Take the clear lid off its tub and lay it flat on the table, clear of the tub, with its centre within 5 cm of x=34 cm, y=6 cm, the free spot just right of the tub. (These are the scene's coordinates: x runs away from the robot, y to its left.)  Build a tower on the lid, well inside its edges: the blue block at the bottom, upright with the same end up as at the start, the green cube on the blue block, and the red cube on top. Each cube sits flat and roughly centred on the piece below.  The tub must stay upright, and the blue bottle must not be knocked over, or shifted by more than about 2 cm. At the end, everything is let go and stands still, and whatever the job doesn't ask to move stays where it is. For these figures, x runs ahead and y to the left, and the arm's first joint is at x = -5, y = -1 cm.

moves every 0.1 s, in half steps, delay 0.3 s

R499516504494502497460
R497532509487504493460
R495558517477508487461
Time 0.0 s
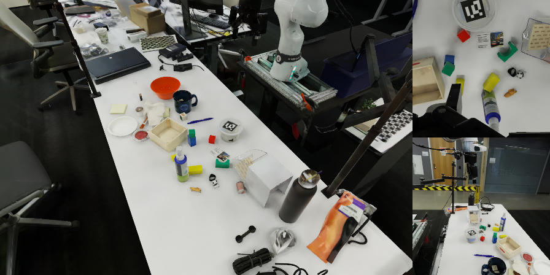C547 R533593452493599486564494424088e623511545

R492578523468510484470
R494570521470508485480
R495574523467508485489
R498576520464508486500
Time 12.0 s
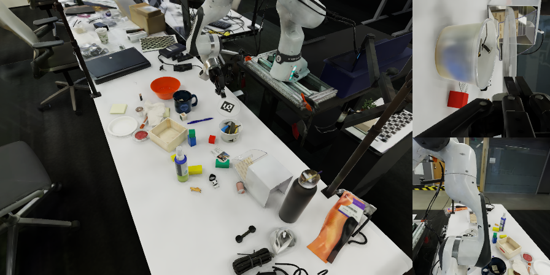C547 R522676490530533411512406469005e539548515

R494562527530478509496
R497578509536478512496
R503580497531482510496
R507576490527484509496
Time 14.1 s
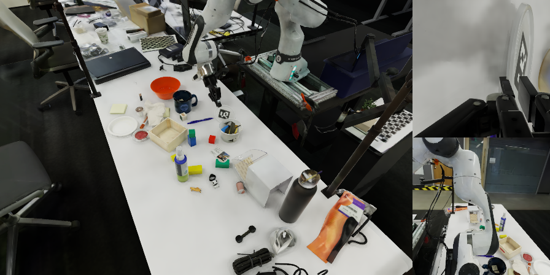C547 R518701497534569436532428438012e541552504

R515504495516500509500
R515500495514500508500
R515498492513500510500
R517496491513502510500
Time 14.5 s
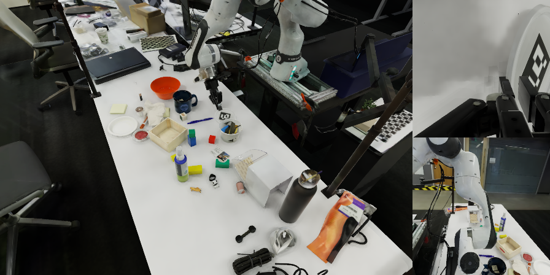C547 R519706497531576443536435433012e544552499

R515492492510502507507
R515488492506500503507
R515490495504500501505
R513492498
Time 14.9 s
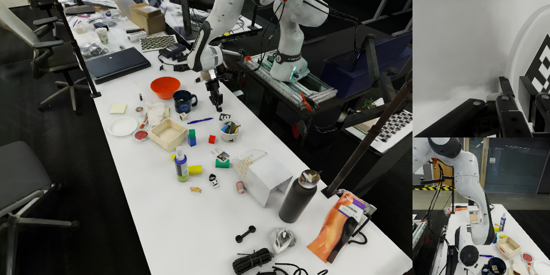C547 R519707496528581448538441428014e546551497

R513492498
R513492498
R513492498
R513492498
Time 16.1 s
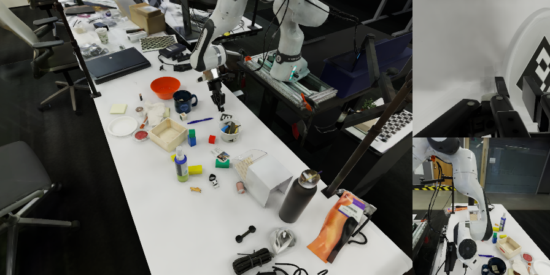C547 R521706495527582450539443427020e549548496

hold
hold
hold
hold
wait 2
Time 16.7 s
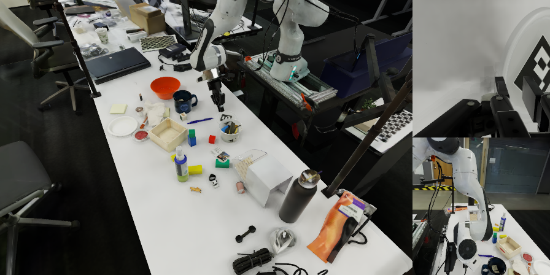C547 R521706496527582450538443427020e548548496

hold
R496488504
R493476510
R492454506500496500539
R494434497503490500539
R499432469509480503536
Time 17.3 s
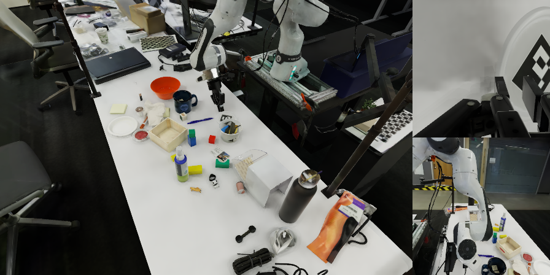C547 R520705496526582450538443427020e549547497

R503438445516472504526
R505448422524462506517
R507458413529456508508
R503464412531454510500
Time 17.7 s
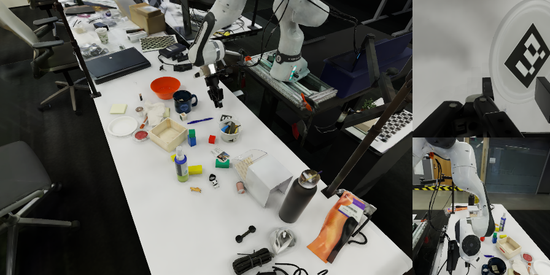C547 R517698495528584453544445429050e553542497

R493468414531454510500
R486470418530454512500
R481470421530454512500
R479472423532454513500
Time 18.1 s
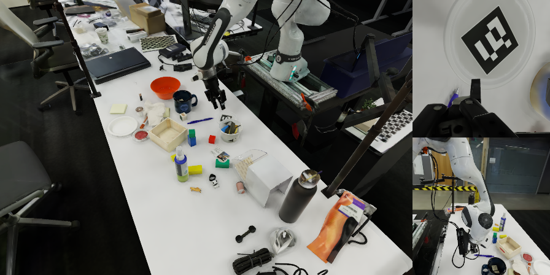C547 R518692480533590472562457434058e563537492

R478472421532454513500
R476474420532454513500
R476476420532454513500
R474482423533454512500
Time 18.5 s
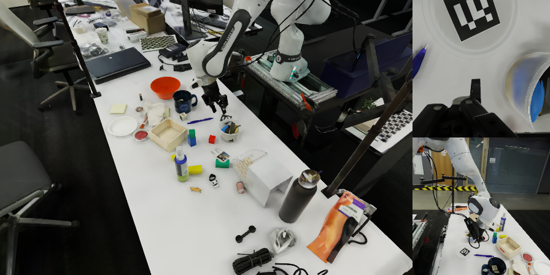C547 R517686467532594492578469446058e572536486

R475488427536454512500
R471494432537454510500
R470498433539452512500
R464504436539452512500
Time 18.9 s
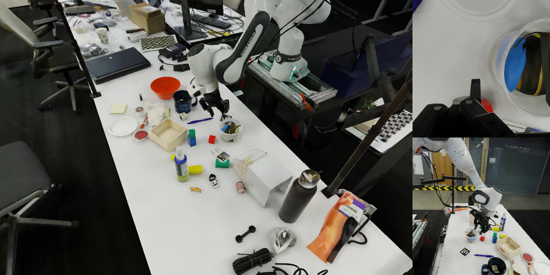C547 R514681454525596510591481462058e578537481

R461508436539452512500
R457514440539454512500
R454518443540454513500
R452526449540454513500
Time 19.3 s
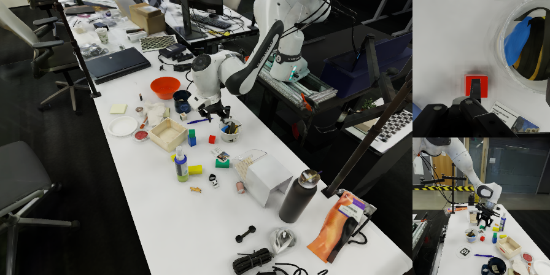C547 R512679443515595528598490483058e582543474

R449532452539452514500
R445544459539452514500
R442552465539450514500
R441560469539450512500
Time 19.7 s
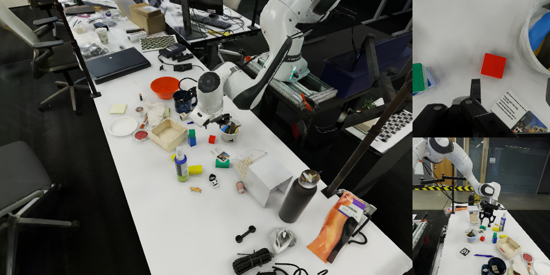C547 R506680435501590543600497504058e584553467

R444560475536454509500
R456554480530462506500
R461546483526468505500
R466536487524472504500
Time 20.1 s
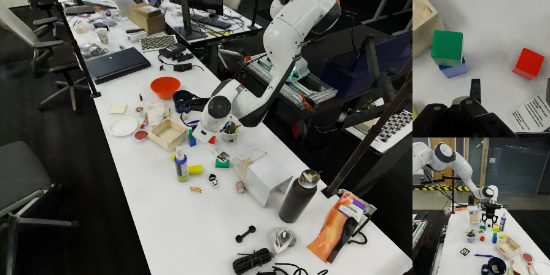C547 R499686430484583554597502526058e584565462

R470528488521474504500
R473524491520478502500
R476520494518480501500
R481516496516486501500
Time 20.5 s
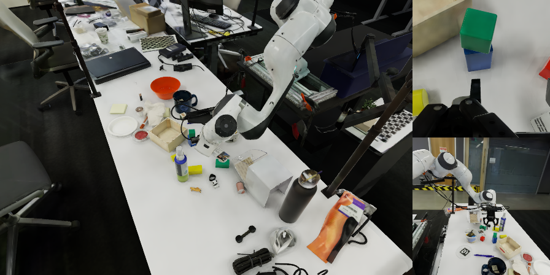C547 R494691428474578558592503538058e584574459

R483516498516486501500
R483516498516486501500
R483518498516484501500
R487516499516488501500
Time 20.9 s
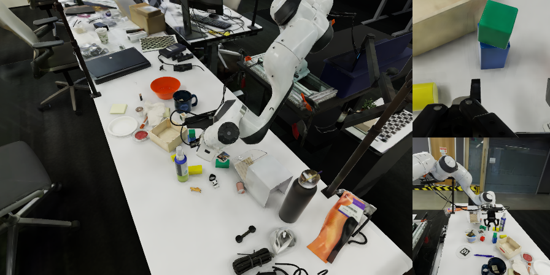C547 R492693427469575559590502544058e584578458

R492514500513490501500
R493512502511492500500
R496508502511494500500
R496506502510494498500
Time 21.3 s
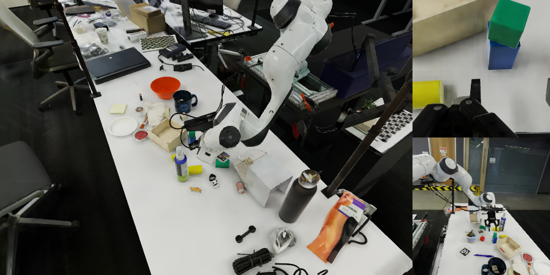C547 R490694426466573559588502548058e583580458

R496506502508494500500
R496508502508496500500
R497506503506496500500
R499504501
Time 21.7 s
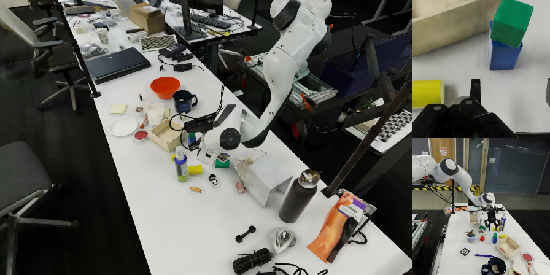C547 R490695426466572560587501549058e583582458

hold
hold
hold
hold
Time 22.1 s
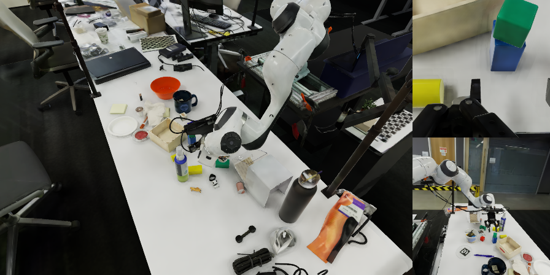C547 R490696427464570562586499551058e583584458

hold
hold
hold
hold
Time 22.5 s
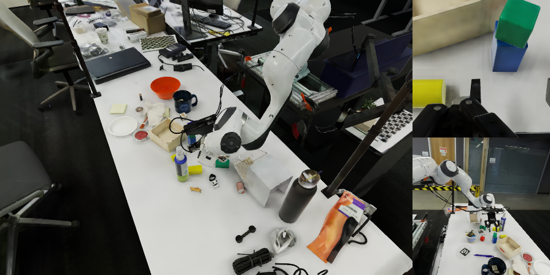C547 R489695426464570561586500551058e583584458

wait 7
R503500503
R503502503
R503502503
R504502501
hold
hold
hold
hold
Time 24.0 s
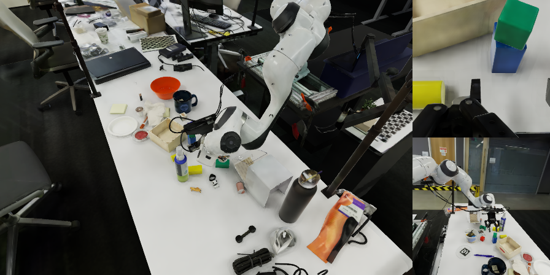C547 R489695427465570562586499550058e583584458

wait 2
R495514509
R489526517
R484542529
R474558536499502501500
R467560535
R464558532
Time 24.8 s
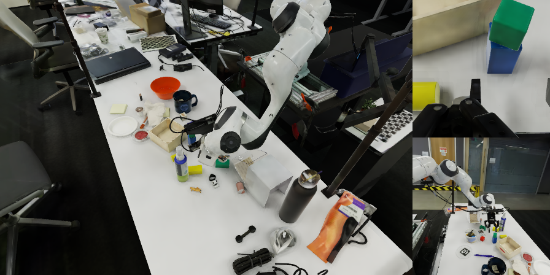C547 R490697429466570563587498550058e583584458

R463548528496498504500
R465538525496498504500
R467530524496498504500
R467524521496498504500
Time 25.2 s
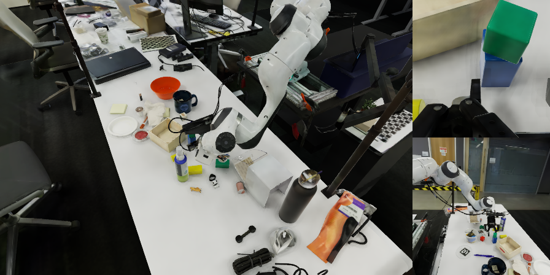C547 R488703436468570563588497548058e581585458

R471518514496496504500
R476514505497496506500
R482512499499496504500
R483510495
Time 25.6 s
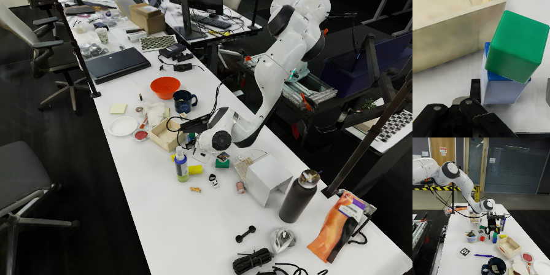C547 R485705440468571563588497548058e580586459

R483510495
R483510495
R486510495497498503460
R487510496497498503460
R490508499497500503460
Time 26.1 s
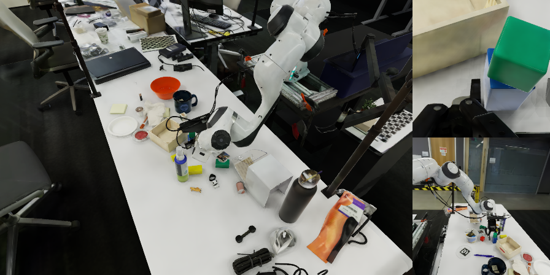C547 R485706440467570563587498549058e579586459

R493506499500500503460
R496502499500500503465
R497500497500500503470
R498500496499502501470
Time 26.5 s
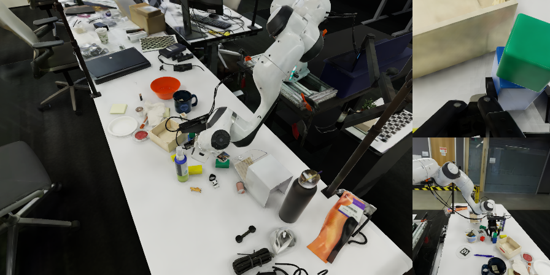C547 R483707440466571562587499550030e579587459

R498500496499500501470
hold
hold
hold
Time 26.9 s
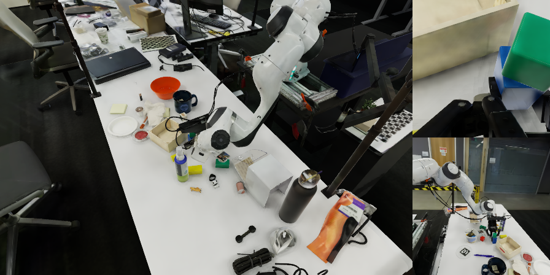C547 R483707440465571562587499549030e579587459

hold
R501482501
R501462501
R507436507501502499490
R515414514501506499490
R532416533503516497490
R551424556504526496490
R569442581503538494490
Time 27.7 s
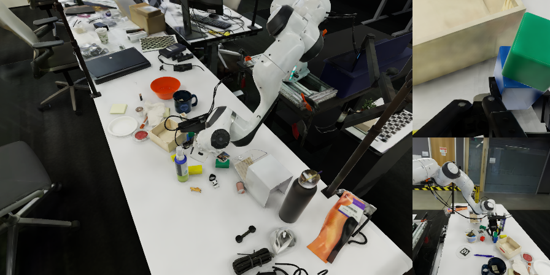C547 R481702438464571561587502550030e579584459

R579456597503548494490
R572468581501540493490
R576472580500544492490
R580472581500548492490
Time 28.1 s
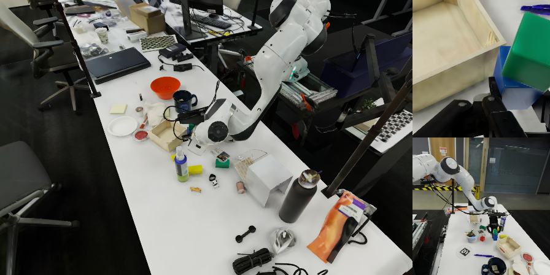C547 R484696445471570565592503538030e580579460

R583472584498556490490
R583472581497558492490
R578474568497560492490
R575476557495562490490
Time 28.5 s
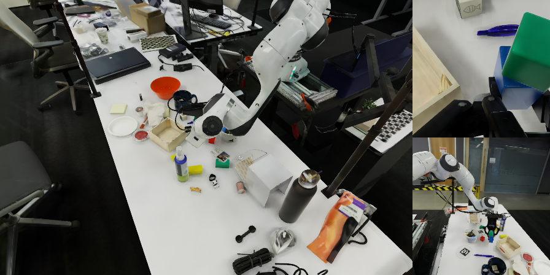C547 R490695455484569570598503519030e579575461

R572478543495562490490
R569482532495562490490
R566484521495560490490
R563486512494560492490
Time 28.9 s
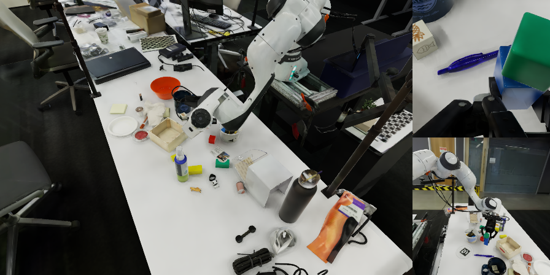C547 R496694465503569572600504492030e575572462

R560486507494560492490
R560486504494560492490
R558484502495560490490
R558484500494560489490
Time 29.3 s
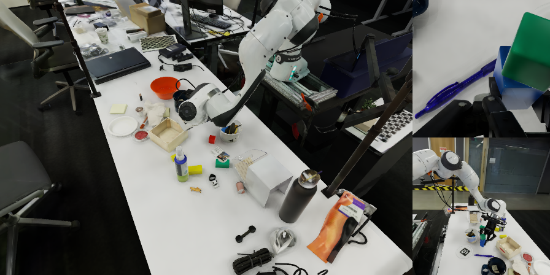C547 R501695470522570568594505465030e570572465

R557484498493560490490
R557482498493560490490
R558480497493560490490
R559478498493562490490
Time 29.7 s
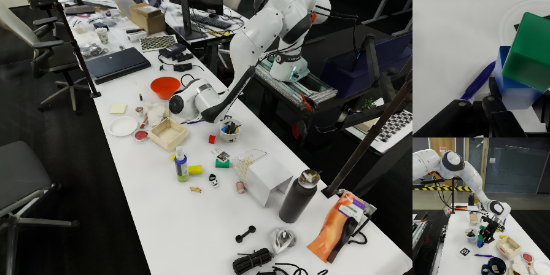C547 R505696473539571559581505441030e565572468

R562478498493562490490
R564476499493562490490
R565474498493560490490
R566472497493560490490
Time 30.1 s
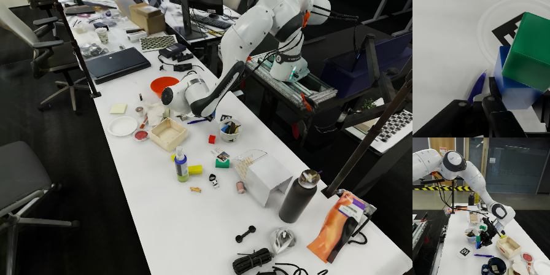C547 R507697475553572546562505421030e560571471

R568472495491560492490
R566472494491560492490
R563472494490560493490
R559474495489560495490
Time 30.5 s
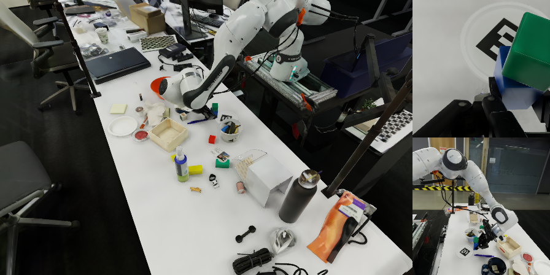C547 R511698478563572530538505408030e556569475

R555476494490560496490
R554476496490562499490
R554476493490562499490
R554476493490560499490
